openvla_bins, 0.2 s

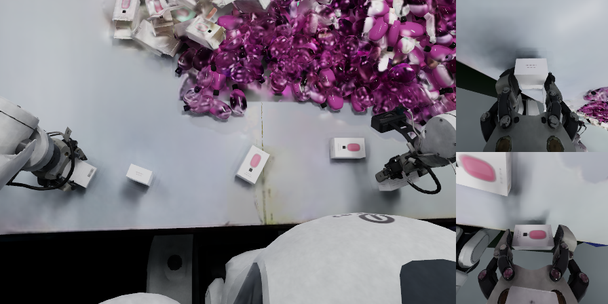R 396 49 862, -7 34 94, 94 -29 18, 86. L -331 37 780, 5 26 97, 44 -87 21, 51. Camera 852, 14 -15 -98

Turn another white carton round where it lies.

125 124 123 149 123 137 177 129 127 124 136 114 153 103
